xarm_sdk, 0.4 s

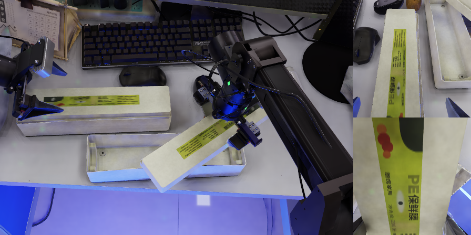R 387 -178 133, 5 5 -100, -82 -56 -7, 70. L 471 150 144, 1 -82 -58, -100 -2 2, 85. Camera 9 -11 848, 49 -10 -87, -5 -100 8
right.set_servo_cartesian([386.8, -177.6, 132.8, -175.8, 0.7, -55.7])
right.set_gripper_position(695)
left.set_servo_cartesian([470.8, 150.3, 144.1, 178.4, -54.7, -87.5])
left.set_gripper_position(844)

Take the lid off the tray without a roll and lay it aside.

right.set_servo_cartesian([396.4, -232.5, 136.3, -175.7, -1.6, -35.4])
right.set_gripper_position(286)
left.set_servo_cartesian([470.8, 150.3, 144.0, 178.4, -54.7, -87.4])
left.set_gripper_position(847)
